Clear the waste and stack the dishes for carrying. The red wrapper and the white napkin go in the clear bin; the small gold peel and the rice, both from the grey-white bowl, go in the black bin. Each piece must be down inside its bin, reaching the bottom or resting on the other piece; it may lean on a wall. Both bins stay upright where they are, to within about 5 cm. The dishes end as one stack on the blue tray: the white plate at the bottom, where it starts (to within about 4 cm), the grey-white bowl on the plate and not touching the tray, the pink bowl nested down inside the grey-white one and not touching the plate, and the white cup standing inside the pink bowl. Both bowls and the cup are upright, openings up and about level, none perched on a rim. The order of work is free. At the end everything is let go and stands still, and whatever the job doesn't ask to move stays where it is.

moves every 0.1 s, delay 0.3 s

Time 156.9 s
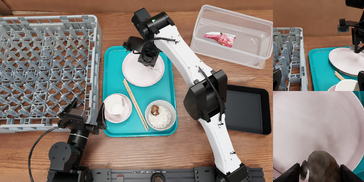C571 R507681350495599511533492594043 L457656299519508598598496481088

R499495501
R499495500
R499495500
R499495500
R499495500
R499495500
R500495500
R500495500
R499495500
R500495499
R500495500
R506490501502499500500
R512484503
R527471506505500500500
R540457511508500500500
R551442515511500501500
R554432518514499501500
R549438514514497500500
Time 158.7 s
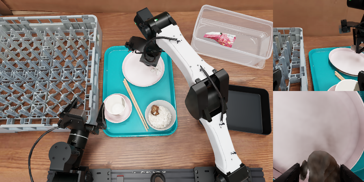C571 R511681351495599510533492594043 L457656299519508598598496481088

R544450509511497498500
R538464506508497497500
R535471505507497497500
R536474505507497497500
R538472505508498496500
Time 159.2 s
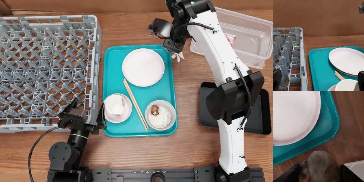C571 R530664358493597522536482591043 L457656299519508598598496481088

R538473507509498496500
R538476507508498496500
R538480506507499495500
R538481506507499495500
R538481506508499495500
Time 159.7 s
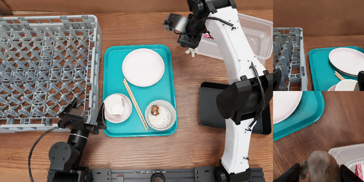C571 R543661362495597526535478591043 L457656299519508598598496481088

R538480505508498495500
R538479505508499495500
R538479505507499495500
R538480505507499494500
R538480505507499494500
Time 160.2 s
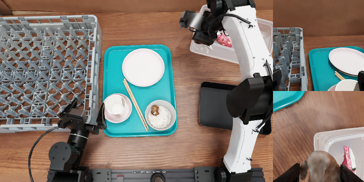C571 R557662366498595530535473589043 L457656299519508598598496481088

R537481506507499494500
R538482505507499494500
R537483506507499494500
R537484505506499494500
R537485504505499494500
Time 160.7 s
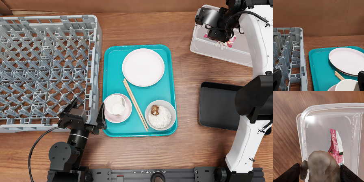C571 R571661370502594535535467588043 L457656299519508598598496481088

R537486506505499494500
R538486509506499494500
R538486512507499494500
R538491512506499494500
R537496511504499495500
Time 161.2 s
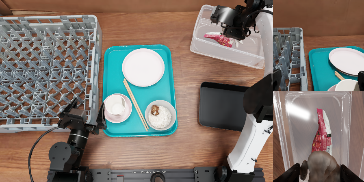C571 R586659372506592539534462586043 L457656299519508598598496481088

R536501511503499495500
R535502511503499496500
R532508510502498496500
R529512510501498497500
R521520508498498498500
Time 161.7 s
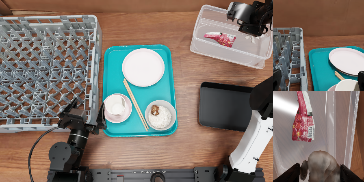C571 R600658376511589544533455583043 L457656299519508598598496481088

R515525507497498500500
R508528505496498501500
R505529503496498501500
R503528503496499501500
R502529502496499501500
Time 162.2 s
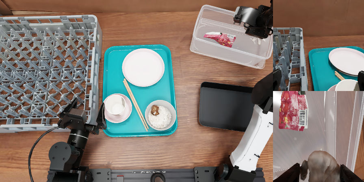C571 R610667378512590541532457584043 L457656299519508598598496481088

R503534501494499502500
R503536501494499502500
R504537501494499502500
R504532500495499502500
R504518501497499501500
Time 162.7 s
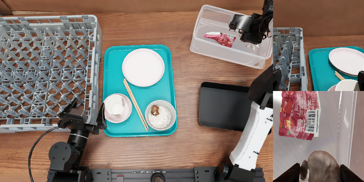C571 R610680378510593534533464587043 L457656299519508598598496481088

R503514501
R503512501
R503514500500499501500
R501516494498499502500
R502512496
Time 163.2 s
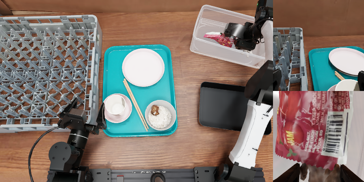C571 R611692378509596528533471590043 L457656299519508598598496481088

R501515494
R501515493497499501500
R499511494497499500500
R498506496
R498506496
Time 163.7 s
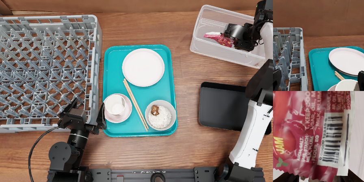C571 R611694379508595530533469589043 L457656299519508598598496481088

R499506496
R500506498
R500506498
R500506498
R500506498
R500506498
R500506497
R500506498
R500506497
R500506497
R500506497
R500506497
R500506497498500500519
R500506497498500500519
R499508495497500500510
R499509494497500500500
R499509493496500500500
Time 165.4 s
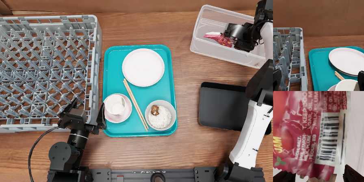C571 R611694380509595531533468589056 L457656299519508598598496481088

R499510493496500500500
R499498489497500500500
R499487484
R499467484500500499500
R501447489504500498500
R501424495510500497500
R502408499515500495500
R502424500513500496500
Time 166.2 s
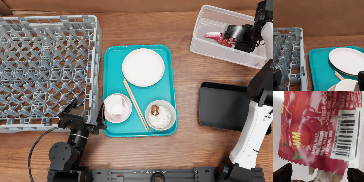C571 R610693376508596528533471590061 L457656299519508598598496481088

R487431496513500501500
R473439493513501505500
R473451485511502507500
R478458480509504507500
R476469476506504509500
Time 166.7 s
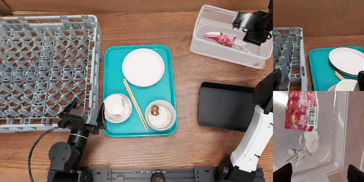C571 R610670375510592539533460585061 L457656299519508598598496481088

R474478475505504510500
R470483475505504511496
R468483474505503511500
R467482474505503511500
R467482475505503511500
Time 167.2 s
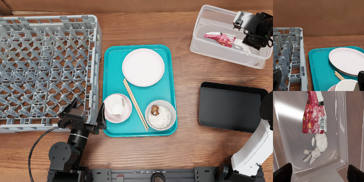C571 R603663367504590544541459581060 L457656299519508598598496481088

R468483475505504512500
R468484475505504512500
R468485474504504512495
R468485474504503512495
R468486474504503512500
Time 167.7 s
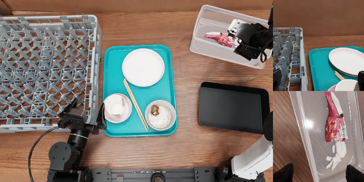C571 R593662356494589545550463579058 L457656299519508598598496481088

R468487474504503512500
R468488474503503512500
R468488474503503512500
R468489474502503512500
R469489474502503512500
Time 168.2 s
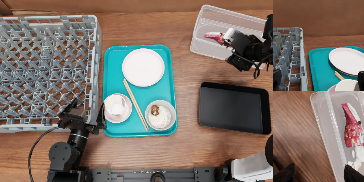C571 R582662345485587547558469576053 L457656299519508598598496481088

R469490474501503513495
R469491473501504513495
R469491473500503513500
R469491473499503512500
R470492473499503512500
